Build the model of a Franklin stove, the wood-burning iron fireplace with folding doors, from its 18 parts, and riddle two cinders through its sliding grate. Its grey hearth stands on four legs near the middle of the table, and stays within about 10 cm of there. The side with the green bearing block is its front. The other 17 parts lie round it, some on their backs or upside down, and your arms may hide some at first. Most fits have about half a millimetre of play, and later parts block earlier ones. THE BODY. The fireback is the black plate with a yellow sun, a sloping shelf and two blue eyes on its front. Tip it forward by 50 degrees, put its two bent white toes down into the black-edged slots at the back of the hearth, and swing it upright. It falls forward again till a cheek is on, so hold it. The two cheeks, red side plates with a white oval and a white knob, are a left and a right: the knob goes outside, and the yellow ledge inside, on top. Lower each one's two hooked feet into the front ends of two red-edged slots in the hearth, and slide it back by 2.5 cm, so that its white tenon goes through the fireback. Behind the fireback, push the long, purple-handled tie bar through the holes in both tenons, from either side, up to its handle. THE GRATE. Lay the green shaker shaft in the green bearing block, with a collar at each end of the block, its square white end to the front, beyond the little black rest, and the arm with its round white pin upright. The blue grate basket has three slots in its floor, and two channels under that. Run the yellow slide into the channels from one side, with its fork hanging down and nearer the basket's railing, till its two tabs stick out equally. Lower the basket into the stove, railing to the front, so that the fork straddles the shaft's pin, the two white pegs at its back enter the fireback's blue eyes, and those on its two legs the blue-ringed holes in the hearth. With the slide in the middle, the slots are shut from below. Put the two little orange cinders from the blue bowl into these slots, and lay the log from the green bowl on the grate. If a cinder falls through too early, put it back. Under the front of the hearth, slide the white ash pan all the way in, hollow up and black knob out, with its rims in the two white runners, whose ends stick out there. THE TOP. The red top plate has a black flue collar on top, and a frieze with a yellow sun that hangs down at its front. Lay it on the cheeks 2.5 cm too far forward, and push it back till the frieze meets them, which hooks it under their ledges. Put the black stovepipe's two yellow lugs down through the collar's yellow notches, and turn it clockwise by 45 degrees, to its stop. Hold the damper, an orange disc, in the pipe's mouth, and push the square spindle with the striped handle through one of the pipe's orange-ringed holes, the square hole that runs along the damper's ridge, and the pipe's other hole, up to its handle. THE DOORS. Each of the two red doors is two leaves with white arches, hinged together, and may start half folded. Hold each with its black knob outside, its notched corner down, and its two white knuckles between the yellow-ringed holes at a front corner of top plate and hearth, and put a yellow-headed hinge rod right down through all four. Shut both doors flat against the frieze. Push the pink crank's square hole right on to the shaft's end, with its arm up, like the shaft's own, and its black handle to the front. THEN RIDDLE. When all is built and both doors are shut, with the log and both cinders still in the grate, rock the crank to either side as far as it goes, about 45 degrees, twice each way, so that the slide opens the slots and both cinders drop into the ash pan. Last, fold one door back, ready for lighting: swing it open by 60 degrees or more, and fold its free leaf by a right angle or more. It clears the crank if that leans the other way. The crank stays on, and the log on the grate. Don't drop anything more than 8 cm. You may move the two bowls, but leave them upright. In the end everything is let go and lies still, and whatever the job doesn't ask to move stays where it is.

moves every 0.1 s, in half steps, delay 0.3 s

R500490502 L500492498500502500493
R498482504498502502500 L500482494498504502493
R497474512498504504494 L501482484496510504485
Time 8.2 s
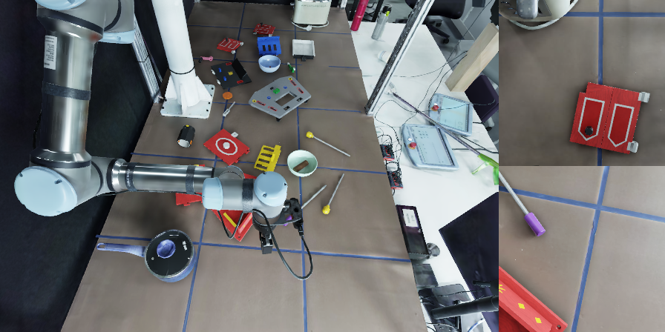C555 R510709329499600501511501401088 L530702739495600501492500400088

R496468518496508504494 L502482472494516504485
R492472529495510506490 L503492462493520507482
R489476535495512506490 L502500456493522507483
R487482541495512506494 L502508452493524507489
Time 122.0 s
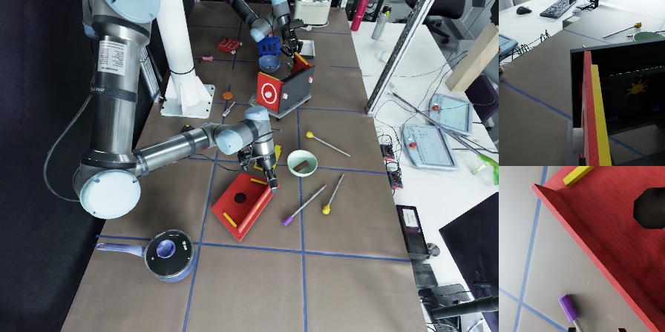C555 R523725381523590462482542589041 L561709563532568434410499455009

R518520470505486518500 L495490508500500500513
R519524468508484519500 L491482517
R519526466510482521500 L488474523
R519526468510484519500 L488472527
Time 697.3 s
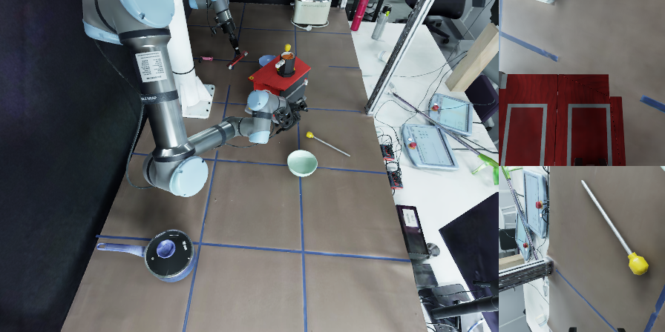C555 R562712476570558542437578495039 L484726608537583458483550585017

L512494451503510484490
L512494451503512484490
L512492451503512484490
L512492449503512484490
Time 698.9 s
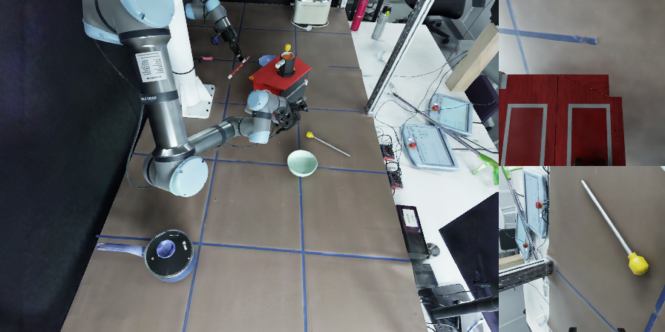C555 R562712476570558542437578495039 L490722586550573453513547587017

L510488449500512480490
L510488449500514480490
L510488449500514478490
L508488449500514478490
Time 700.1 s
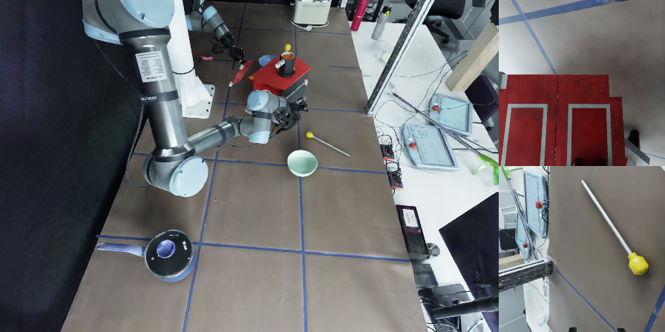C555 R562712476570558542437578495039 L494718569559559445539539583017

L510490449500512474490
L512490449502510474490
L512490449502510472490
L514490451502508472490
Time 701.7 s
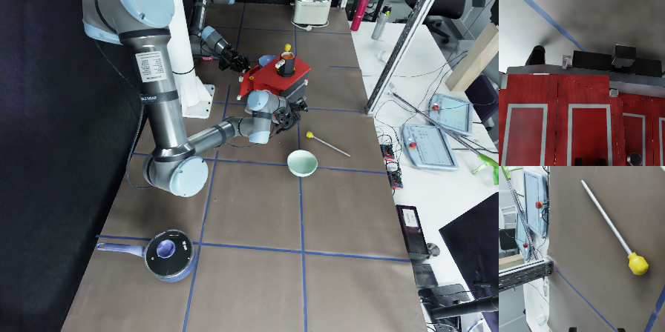C555 R562712476570558542437578495039 L502714546572532439562509578017

L522500476505498488490
L518500480503498492490
L517500483501498494490
L517500485
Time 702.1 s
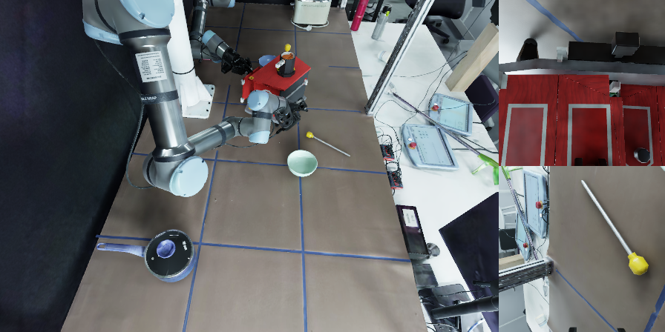C555 R562712476570558542437578495039 L505714542575528439562503578017

L517500485
L515500485
L515500485
L513500485
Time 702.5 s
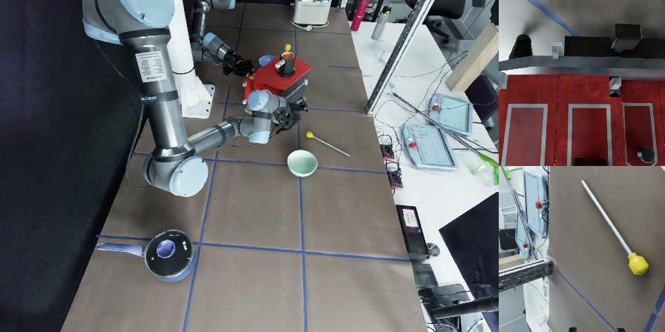C555 R562712476570558542437578495039 L507714540576526440562500579017

L511500487
L511500487
L509500489
L509500489
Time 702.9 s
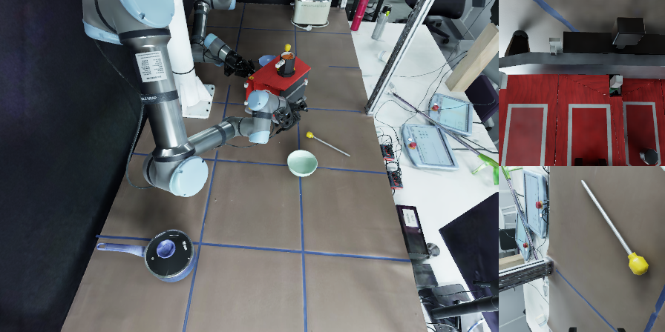C555 R562712476570558542437578495039 L509714539576526440562500579017

L507500489
L507500491
L507500491
L507500491
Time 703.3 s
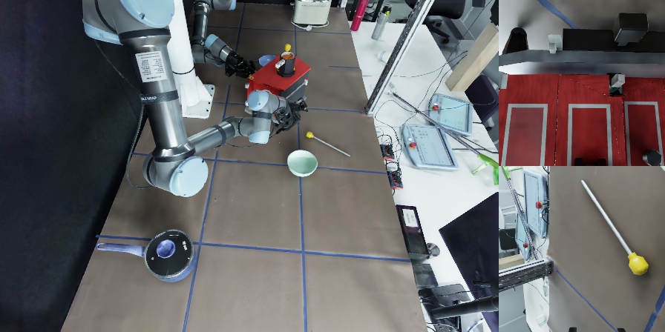C555 R562712476570558542437578495039 L510714538576526440562500579017

L505500492
L505500492
L505500492
L505500492
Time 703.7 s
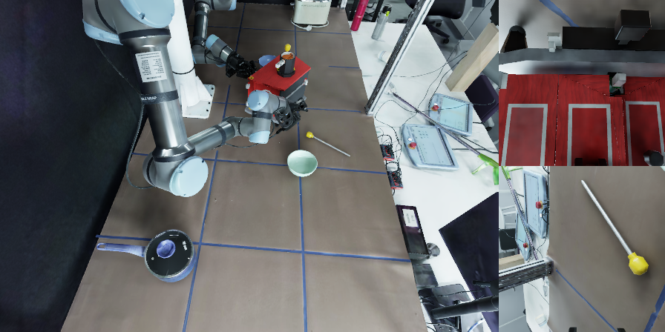C555 R562712476570558542437578495039 L511715537576526440562500579017

L507500491
L507500491
L505500492
L503500494
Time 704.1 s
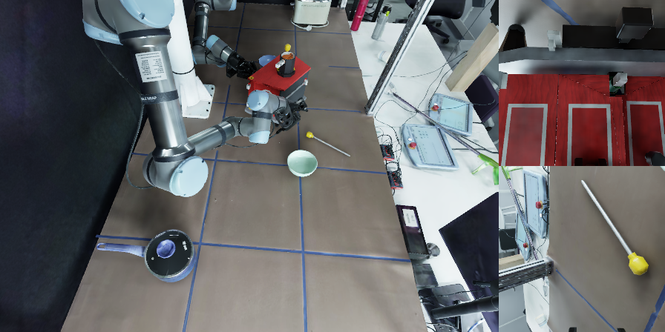C555 R562712476570558542437578495039 L511715537576526440562500579017

L501500494
L502500496
L502498496
hold
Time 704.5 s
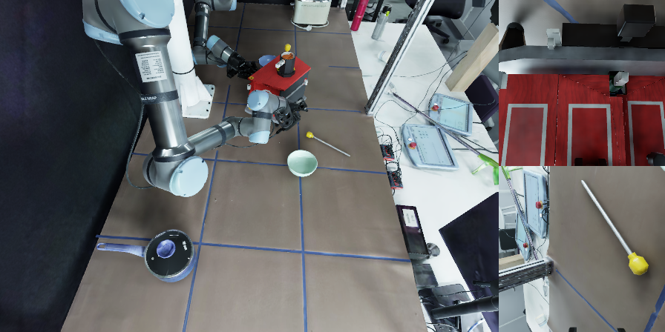C555 R562712476570558542437578495039 L512715536576526440562500579017

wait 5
L502502500
L504504498500502500490
L504504498
L504504496
L506502496
L506502496
L506502496
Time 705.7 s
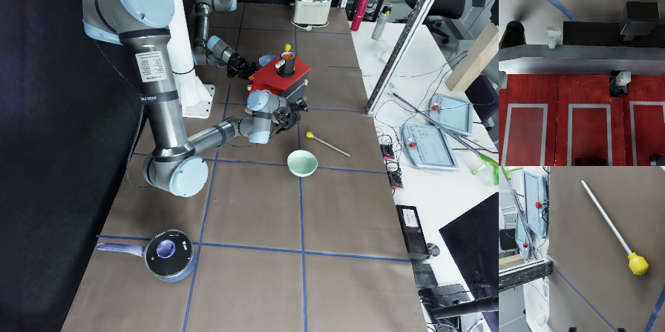C555 R562712476570558542437578495039 L513715535576526440562500579017

L506500496
L505500494
L505500494
L505502494
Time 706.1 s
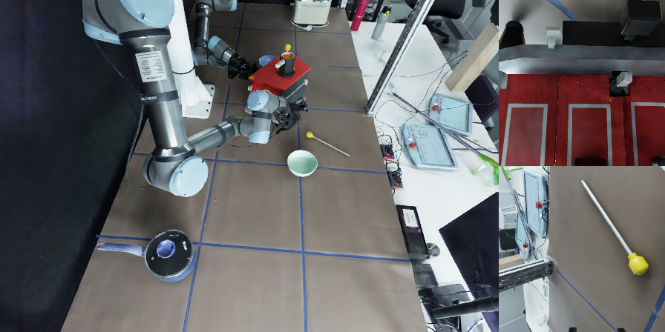C555 R562712476570558542437578495039 L513715535576526440562500578017

L506502496
L506502496
L506502496
L506502496
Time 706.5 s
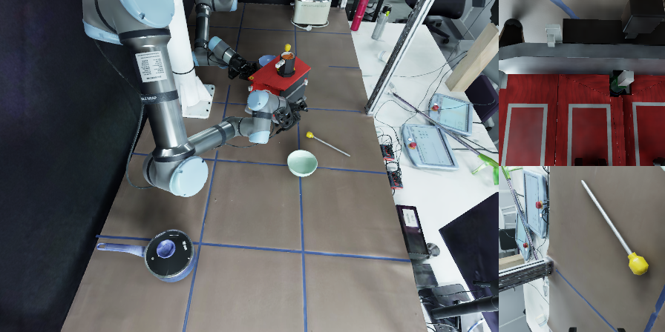C555 R562712476570558542437578495039 L514715534576526440562500578017

L504500496
hold
hold
hold
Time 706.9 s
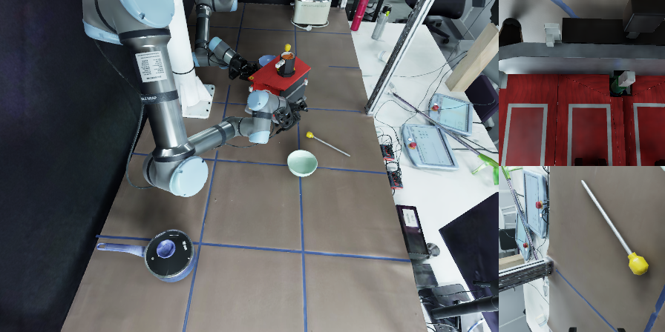C555 R562712476570558542437578495039 L515716533576526440562500578017

hold
R500492500492496501500
R500484500484492503500
R502486502471486508500
R506490505459482513500
R509504507451478516500
R511514507447474518500
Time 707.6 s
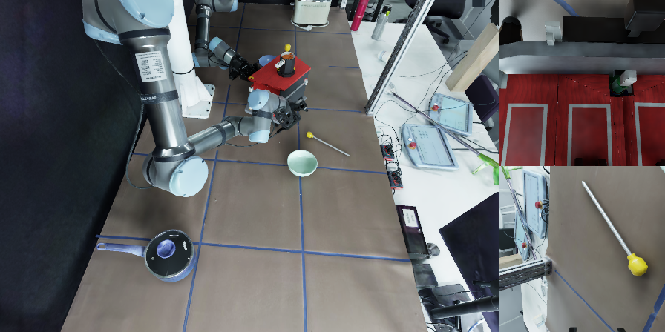C555 R561712475569560541437577492039 L515716533576526440562500578017

R513526507447472518500
R513532507447472518500
R513538507449472516500
R512542505451472516500
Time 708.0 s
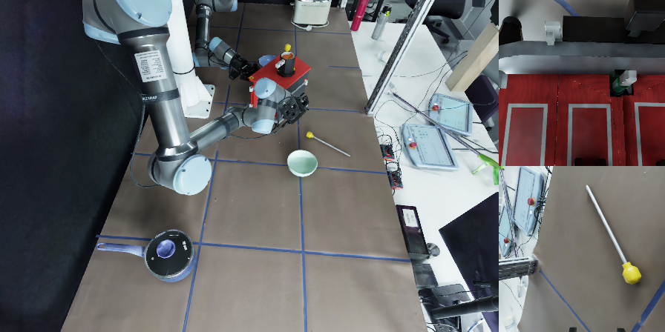C555 R562713476562571534434570473039 L515716533576526440562500578017

R514546503453474514500
R514546501455476514500
R510534501467482511500
R510534499471484510500
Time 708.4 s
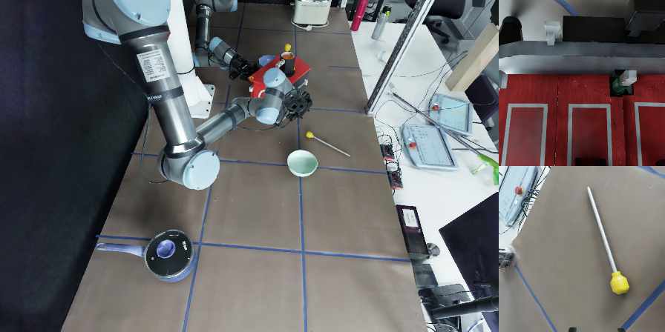C555 R564716477554580525434559454039 L515716533576526440562500578017

R510532499473486510500
R508528499477488508500
R508530499477490508500
R508528499479490508500
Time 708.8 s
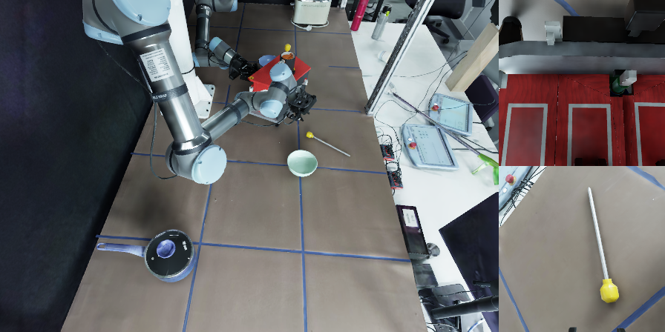C555 R565722477547587515436545437039 L515716533576526440562500578017

R506530501480490506500
R504524502484492505500
R504524502486494505500
R504522502486494505500
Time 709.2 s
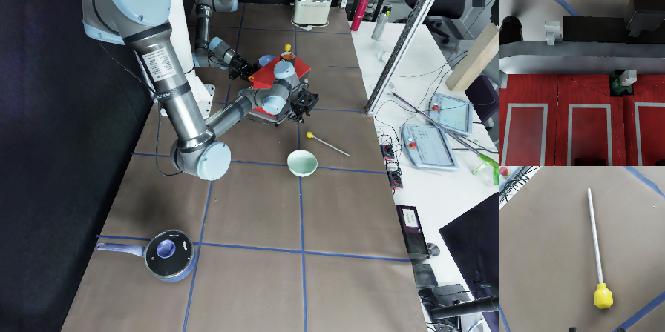C555 R567725477544590509438537431039 L515716533576526440562500578017

R504522502486494505500
R504520500488494503500
R504520500488494503500
R504518500490496503500
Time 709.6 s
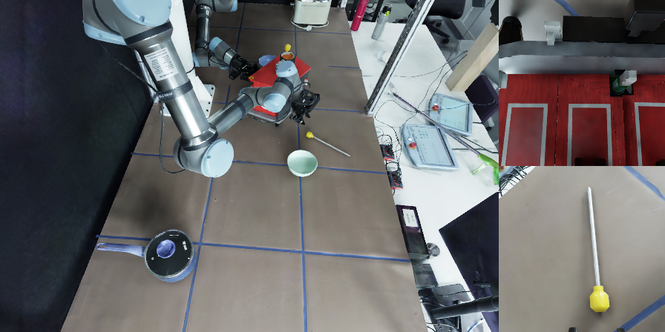C555 R567727477541591504440531427039 L515716533576526440562500578017

R504518500490496503500
R504516502492496503500
R502514502492496503500
R502514502492496503500
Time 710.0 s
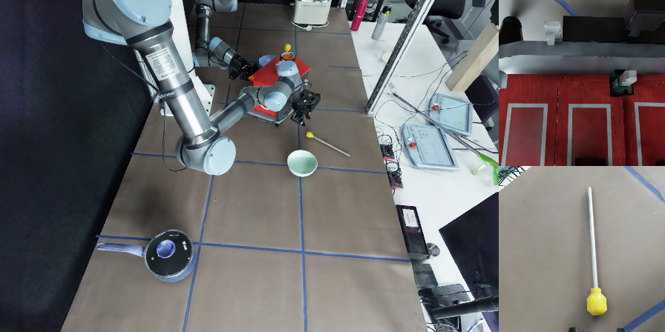C555 R568730477540592501441527424039 L515716533576526440562500578017

R502512502494496502500
R500512502494498502500
R500510502494498502500
R500510500494498502500
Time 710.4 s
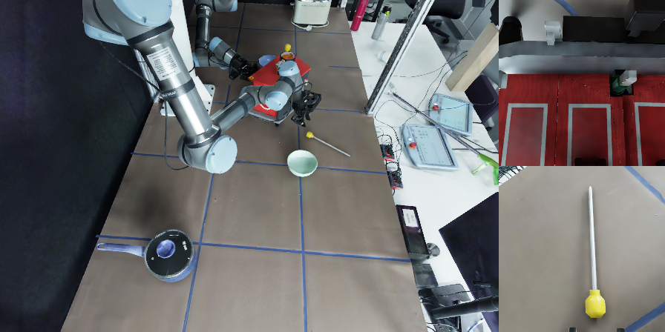C555 R568731477539592498442524422039 L515716533576526440562500578017

R500510500
R502510500
R502510502496498502500
R502510502
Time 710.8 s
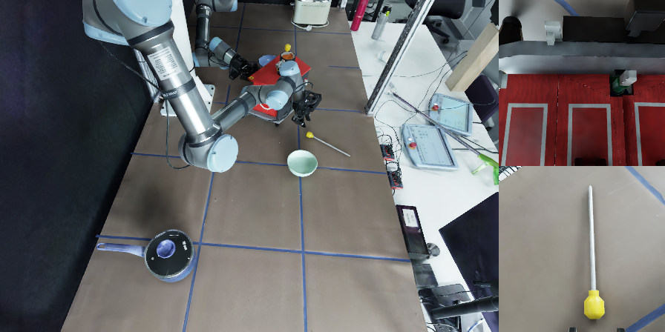C555 R569732477539592497442521421039 L515716533576526440562500578017

R502510502494498502500
R500510502494498502500
R500508502
R500506502
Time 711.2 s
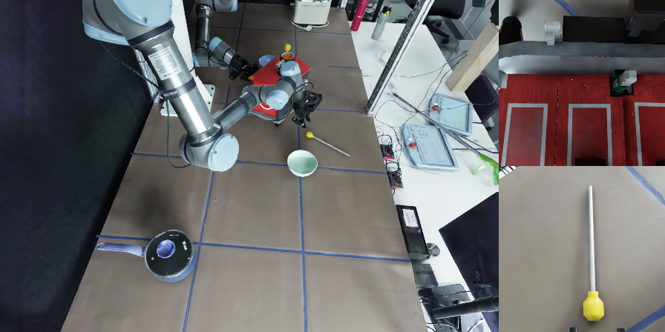C555 R569733477538592496442520421039 L515716533576526440562500578017

R500506500
R498504500
hold
hold
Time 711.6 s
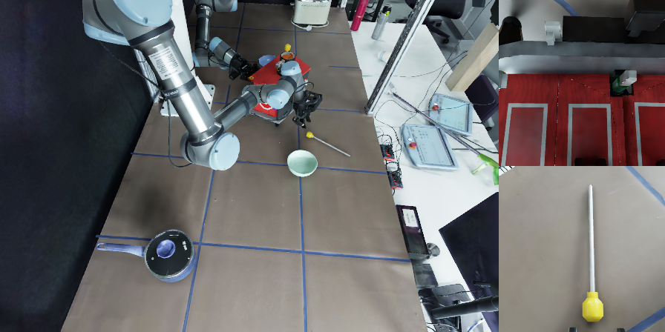C555 R569734477537593494443518420039 L515716533576526440562500578017

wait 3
R506510500
R510522499
R514532499
R514532499
R516536499
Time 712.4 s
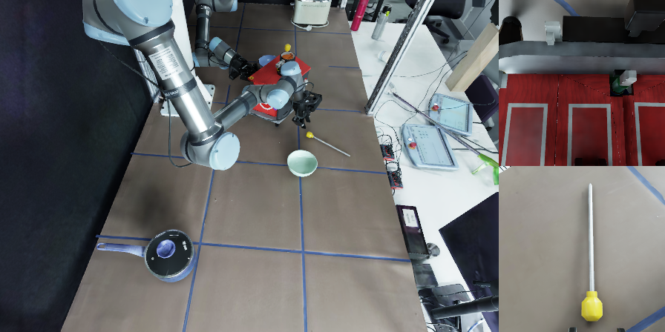C555 R569735477537593494443517420039 L515716533576526440562500578017

R516538499
R518542499
R518544499500498498500
R520544498
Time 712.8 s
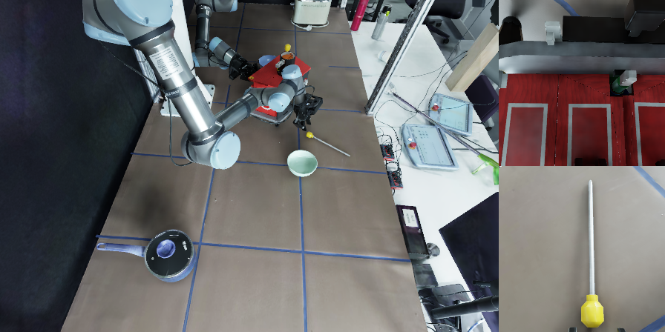C555 R571739476537593494443517420039 L515716533576526440562500578017

R518544499
R518542499
R516540499
R516534499
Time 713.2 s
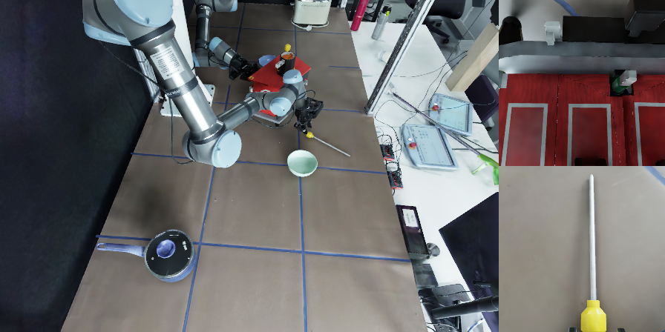C555 R573744476537593494443517419039 L515716533576526440562500578017

R514530499
R510520499
R506514500
R504508500500500500461
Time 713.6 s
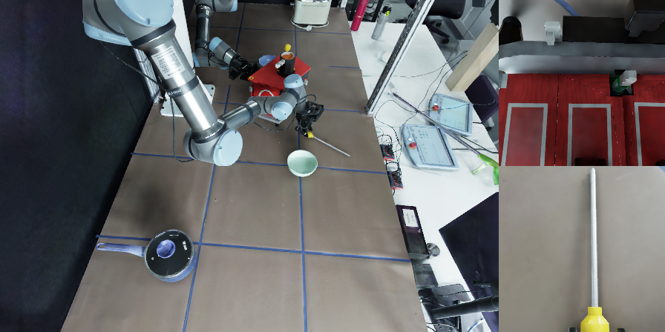C555 R575749476538592494444517419039 L515716533576526440562500578017

R502504502500500500461
R502500502500500500461
hold
R500500502502500500472
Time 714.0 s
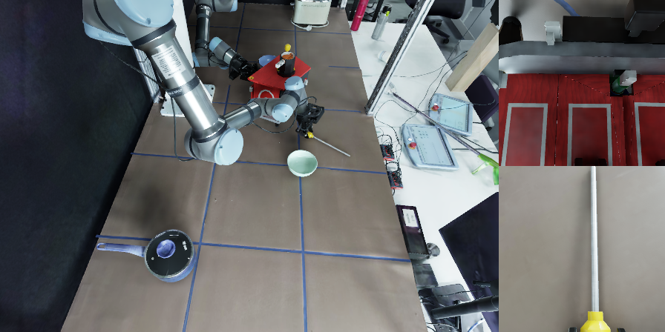C555 R576751476538592494444517419039 L515716533576526440562500578017

R500500500502500500473
R500500500502500500473
hold
hold
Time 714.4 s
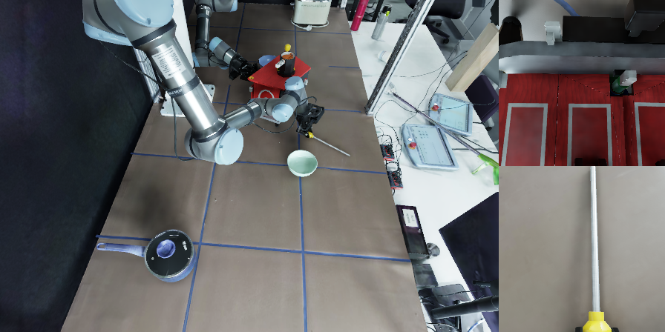C555 R576751476538592494444517419028 L515716533576526440562500578017

R500500496
hold
hold
hold
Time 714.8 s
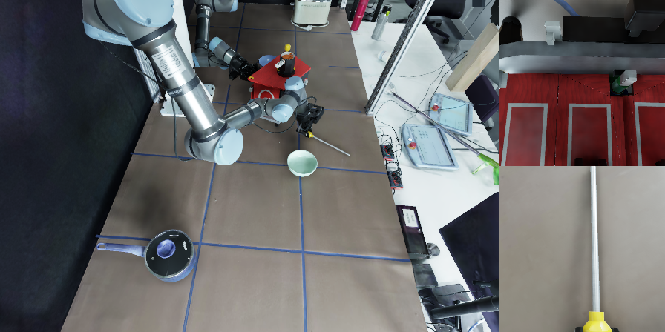C555 R576751476538592495444518419028 L515716533576526440562500578017

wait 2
R500492500
R500484502
R500472502
R502462504
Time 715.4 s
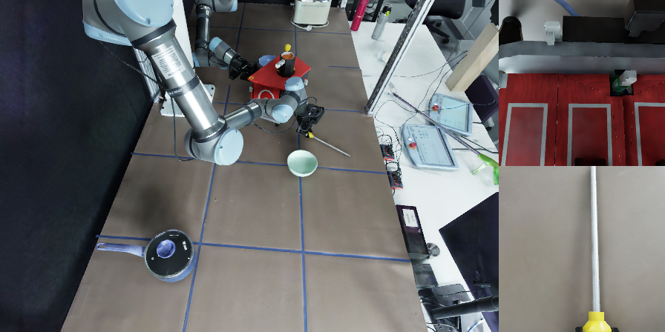C555 R576751476538592494444518419028 L515716533576526440562500578017

R502454502
R502452502
R500450502
R500448502
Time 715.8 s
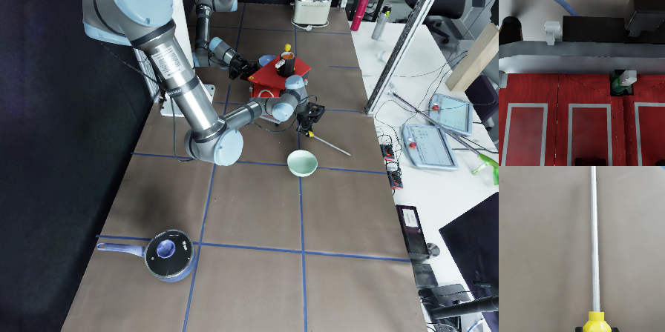C555 R576748475538592494444518419028 L515716533576526440562500578017

R500450504
R500456504
R500462504
R500474504
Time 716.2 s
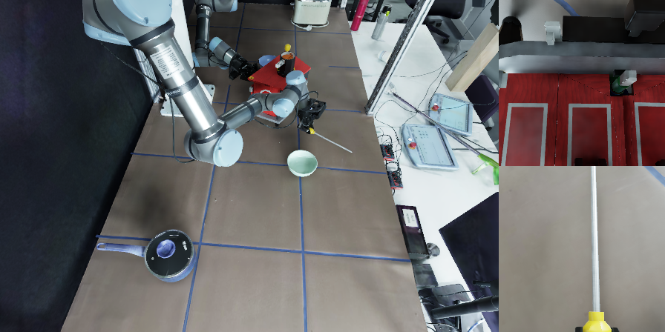C555 R576743475538592494444518419028 L515716533576526440562500578017

R500482502
R500490502
R500494502
R502496502
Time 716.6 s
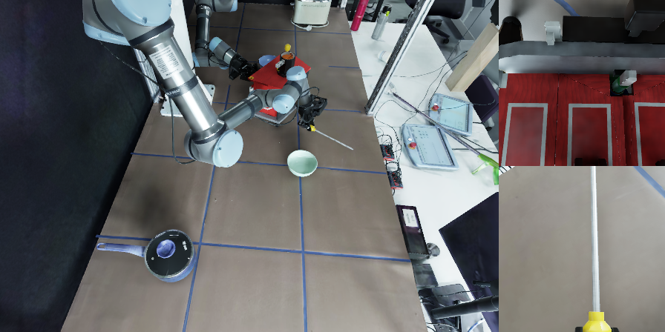C555 R576738475538592494444518419028 L515716533576526440562500578017

R502498504
hold
hold
hold
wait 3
